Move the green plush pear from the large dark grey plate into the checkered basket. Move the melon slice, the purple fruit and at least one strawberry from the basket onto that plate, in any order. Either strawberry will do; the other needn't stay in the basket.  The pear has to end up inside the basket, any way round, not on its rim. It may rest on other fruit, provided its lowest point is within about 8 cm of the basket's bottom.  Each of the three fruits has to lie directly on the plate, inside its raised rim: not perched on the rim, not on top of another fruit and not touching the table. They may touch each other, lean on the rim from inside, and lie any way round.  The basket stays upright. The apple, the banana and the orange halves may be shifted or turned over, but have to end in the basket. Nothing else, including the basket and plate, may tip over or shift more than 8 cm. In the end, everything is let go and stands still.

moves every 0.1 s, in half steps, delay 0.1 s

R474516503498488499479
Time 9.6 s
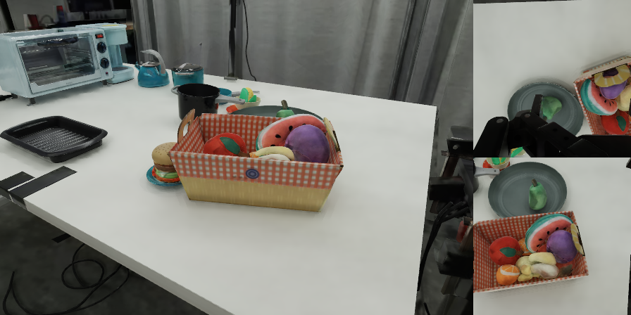C527 R559500376496599513446509416087e662399312

R451534504496478498479
R448536505497476496481
R433544509496472496491
R422544512494468495500
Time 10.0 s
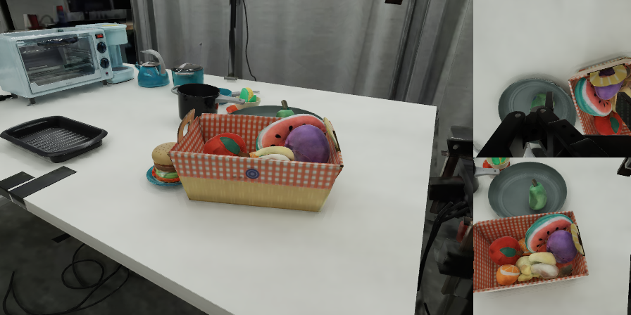C527 R555504375495599512453509412066e658397315

R416544516494466495500
R409548517494464495500
R406552518494462495500
R409552517494464495500
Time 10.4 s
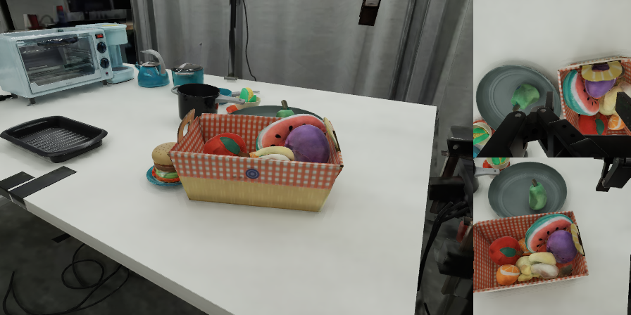C527 R545510376495599510468508406066e645394323

R406554518494464495500
R402554516494462495500
R405552515494464495500
R405556515493464496500
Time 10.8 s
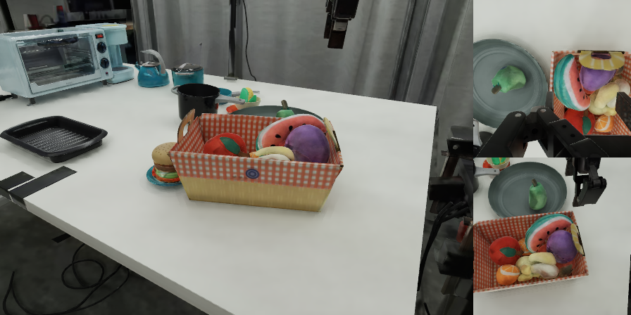C527 R534518377496600507486507401066e630393331

R407560516493464496500
R411560516493464496500
R423564515493464496500
R436564512493466496500
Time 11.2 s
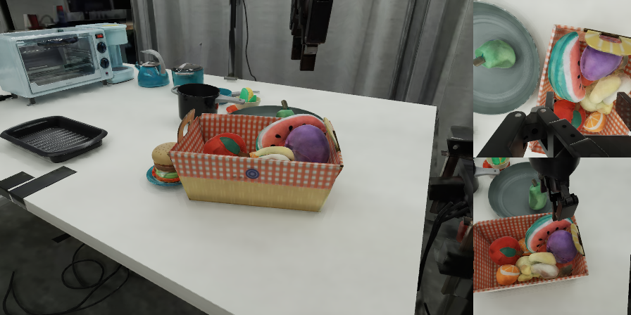C527 R525525378498600505502505400066e617395336

R445558511495470497500
R455550509496474498500
R463532506496482500500
R470526503497486501500
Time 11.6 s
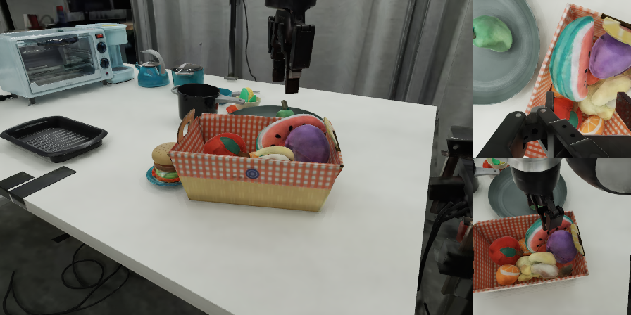C527 R518536379500600502519502402066e605399341

R475520501497488501500
R479518501497488501500
R481518502497488501500
R481518502497488501500
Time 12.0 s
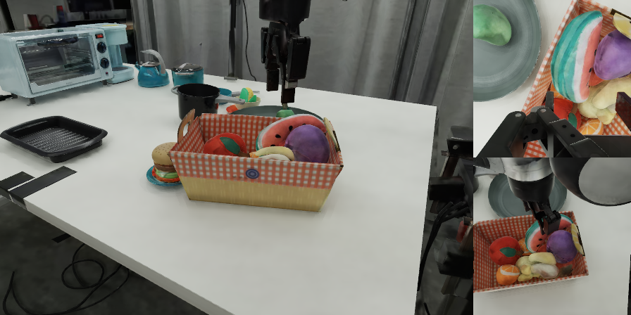C527 R517539379501600501524501403066e602401343

R481518502497490501500
R481518502496490503500
R483512503496492503500
R485506504
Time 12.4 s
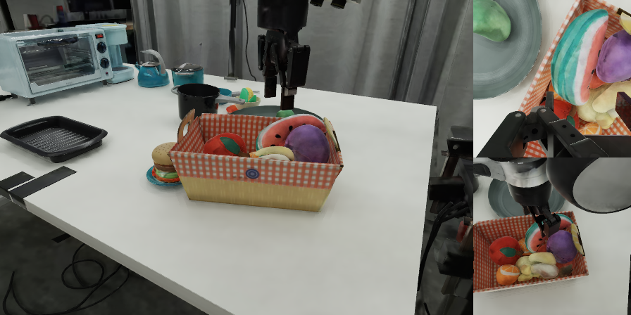C527 R516542379501600501529501404066e600402344

R485500504
R485498504
R485496504
R487498504
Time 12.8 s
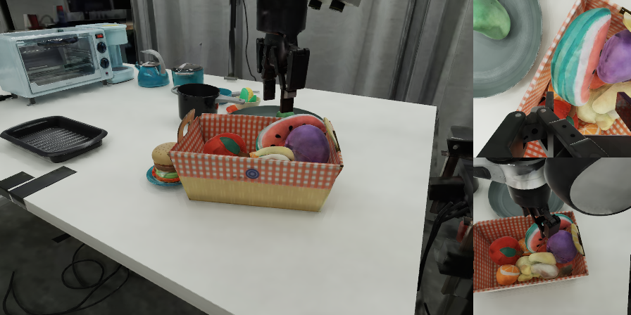C527 R516543379501600501530500405066e599402344

R487498504
R487498503
R487498503
R487498503
R487498503
R487498503
R489498504
R493500505
R497500505
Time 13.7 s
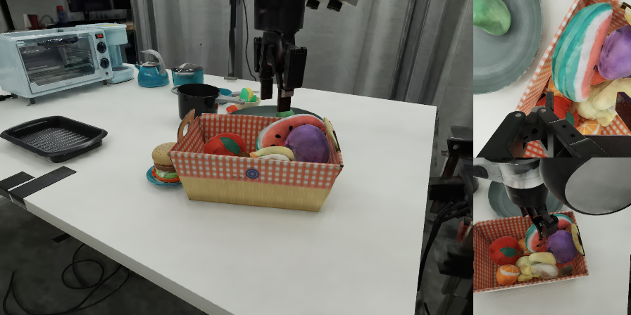C527 R515542379500600500531500405066e599402344

hold
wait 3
R501524498
R500546500
R500568500
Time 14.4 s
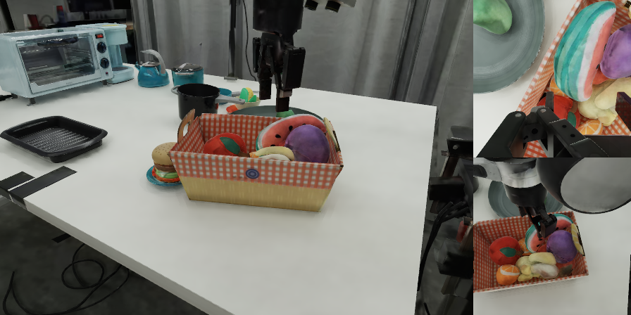C527 R514543380500600500531500405066e598403345

R502582501
R502578501
R502568501
R499552502
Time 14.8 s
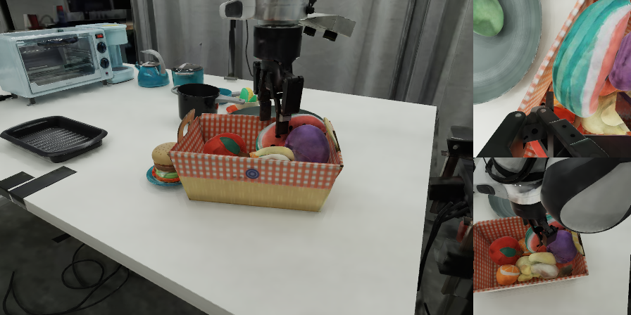C527 R515553379500600499531499405066e592407347

R496540503
R499526502501502498460
R502518501501502498460
R504510500501502498460
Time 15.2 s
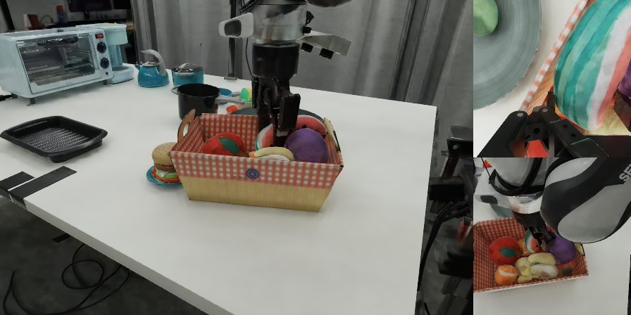C527 R514560380499600499531500405059e588410349

R504504500501502498460
R504502500501502498460
R504502500501502498460
R504502500501502498460
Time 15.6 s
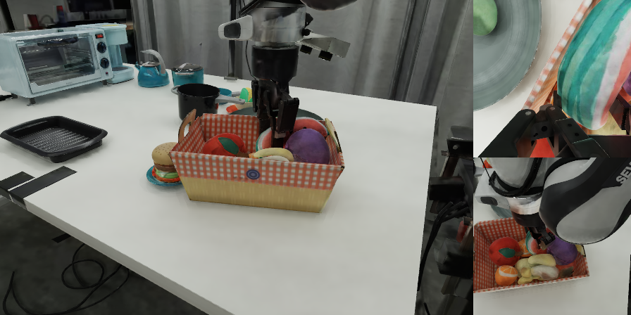C527 R514560380500600499531499405053e588411349

R504502500
R504502500
R504502500
R504502500
R504480500
R504456500
R505416503
R506380505
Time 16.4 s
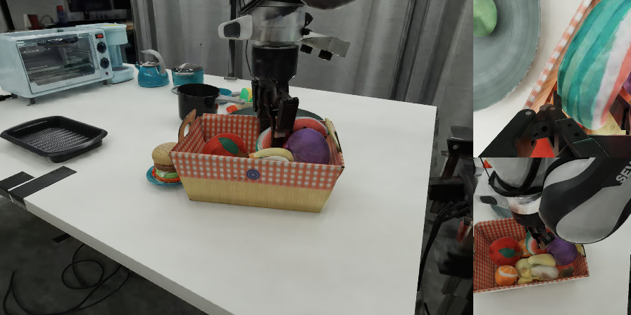C527 R514559380500600499530499405053e589410349

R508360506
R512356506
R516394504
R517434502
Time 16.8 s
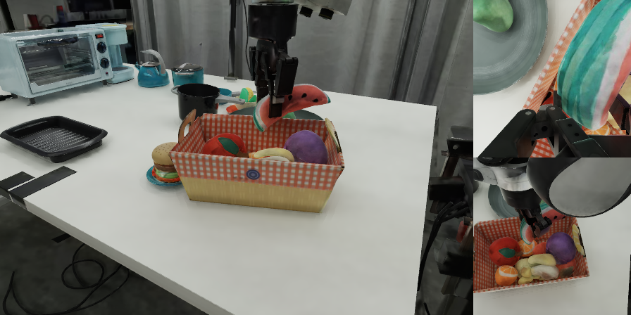C527 R513543381500600499530499404052e596404346

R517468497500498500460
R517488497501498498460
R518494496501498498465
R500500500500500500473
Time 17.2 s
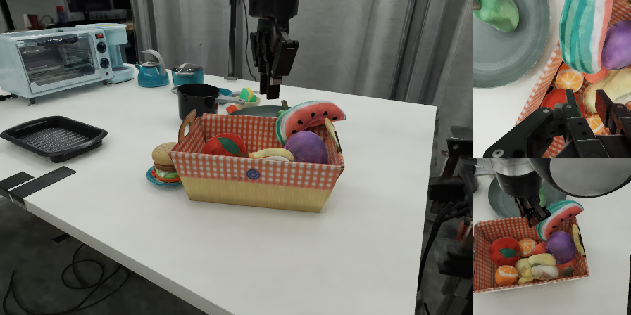C527 R513538381500600500529500404025e600402344

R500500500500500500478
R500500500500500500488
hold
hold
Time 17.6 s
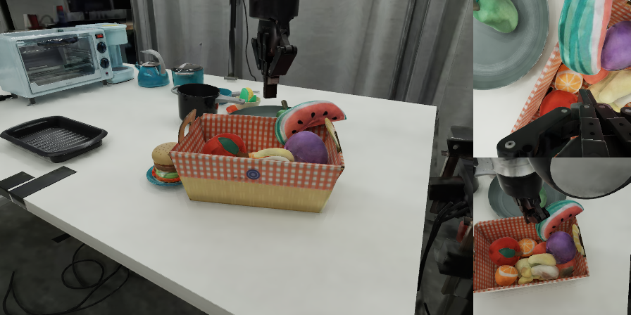C527 R513538381500600499529500404000e600402344

R497496501
R497496501
R521494506500500500540
R543490513500500500540
R562488515500500500540
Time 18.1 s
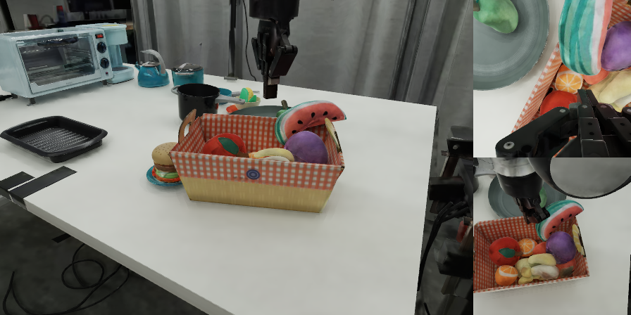C527 R513539382500600499529499404007e600402344

R573484515502500501540
R571480511501498503540
R563480507503496504540
R553480502503496504540
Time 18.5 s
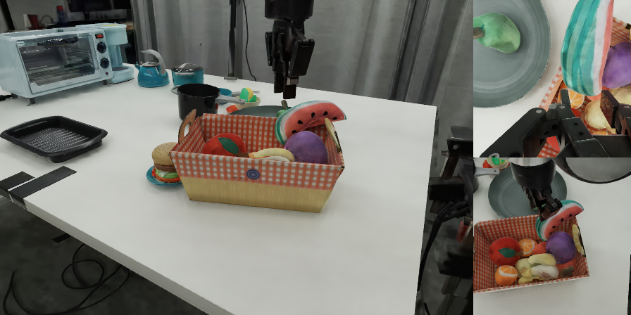C527 R521539385501600499527499404042e603400344

R545484500503496504532
R538486499501496503523
R537486503501494503514
R536486505501494503506
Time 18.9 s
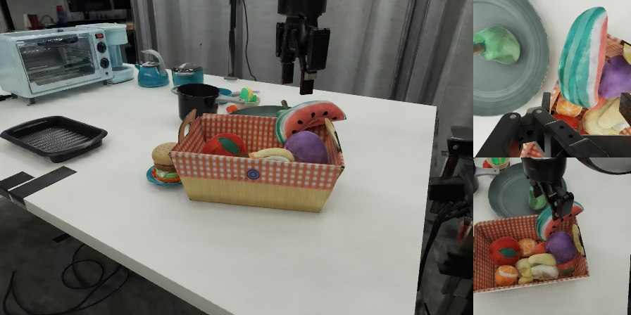C527 R525538385501600499526499403075e607399343

R534486504503496504500
R532488503
R525488499503496504500
R521488499501494503500
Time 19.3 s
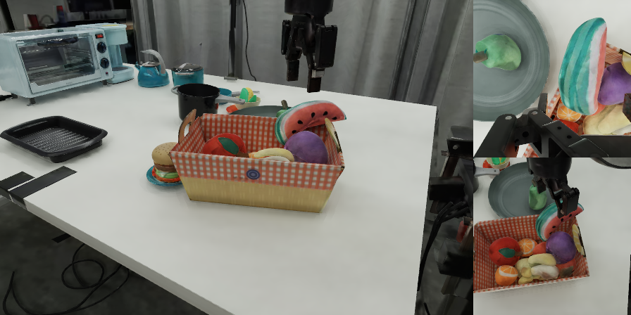C527 R528537386501600499526499403078e608398343

R516488499501494503500
R516490499501494503500
R516490499
R516490499
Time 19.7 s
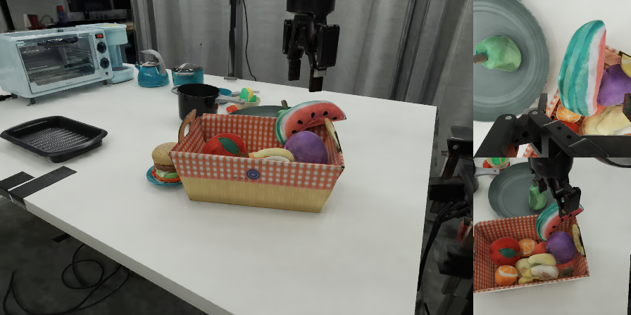C527 R528537386501600499526499403078e609398343

R516490499
R514490498
R513490497
R508492497
R505496498
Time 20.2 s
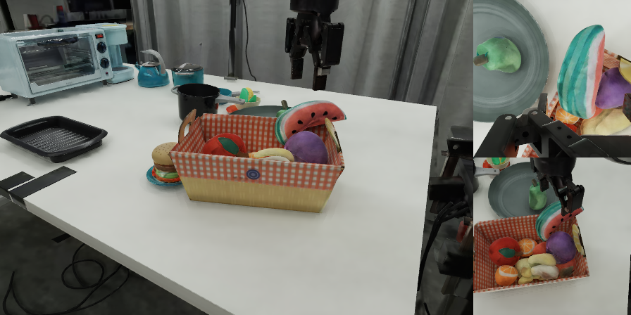C527 R530536386501600500528499404078e610397342

R503498499
hold
hold
hold
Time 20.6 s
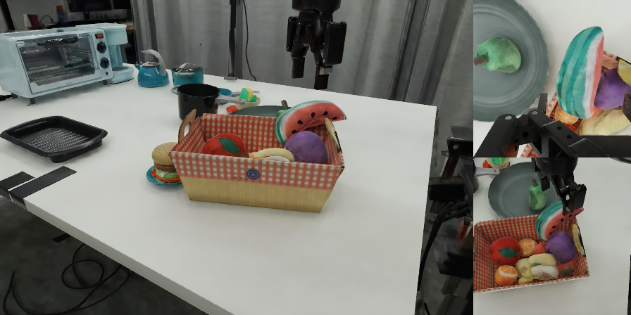C527 R530536386500600500528500404078e611397342

hold
R501520498
R501542498
R501560498
R498572499
R495574502
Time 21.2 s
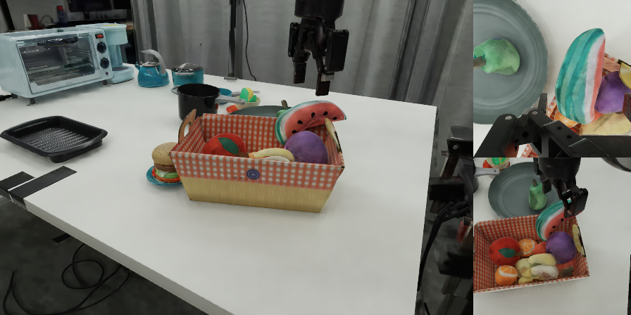C527 R531540386499600500528501404078e609398343

R492572503
R492562503
R490552502
R490536502498500499460
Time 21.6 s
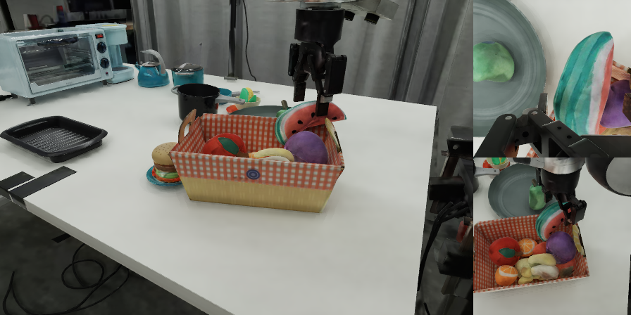C527 R532548385500600500529501404078e604400345

R489524504500500500460
R487516503500502500460
R487512503498502499460
R490512502498500499460
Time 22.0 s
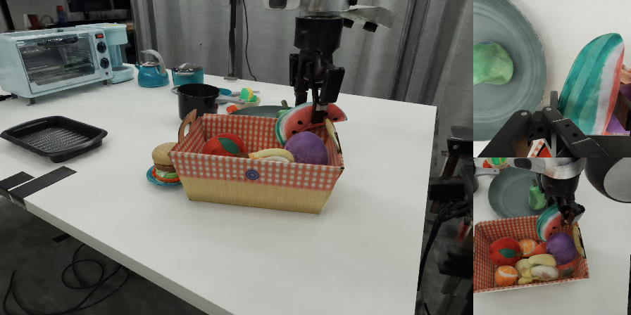C527 R532550386499600501529501404058e602401346

R490512502498500499460
R491512500498500499460
R491512500498502499460
R490512502
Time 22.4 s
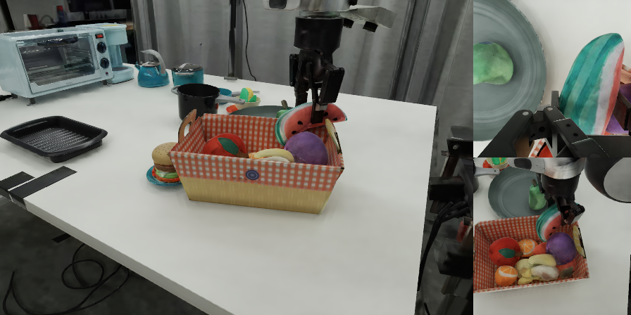C527 R532550386499600501529501404056e603401346

R491512500
R491512500
R490512502
R490494502
R490474502
R491446500
R491418500
R494402499
R496396498
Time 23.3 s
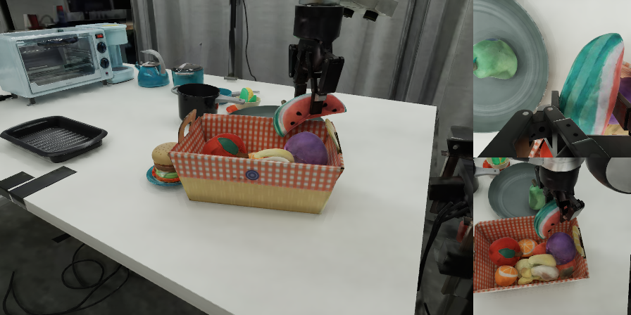C527 R531544386498600501529501404056e606399344

R499426497
R502456496
R502482496
R502498496498500495490
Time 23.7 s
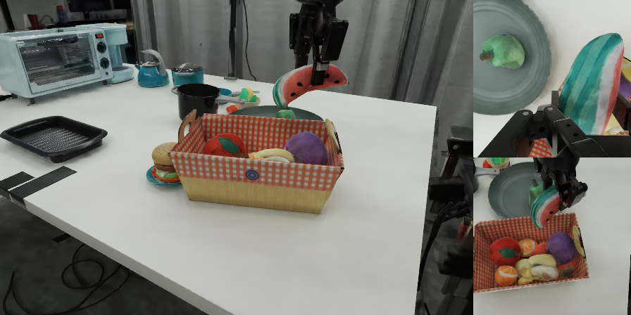C527 R530533386497600501529502404056e613396340

R502504496496500494490
R502504496498500495490
hold
hold
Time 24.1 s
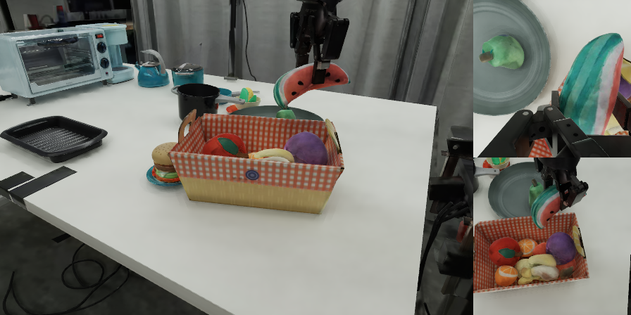C527 R530533386498600501529502404056e614396340

hold
hold
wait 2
R495500502
R494500504
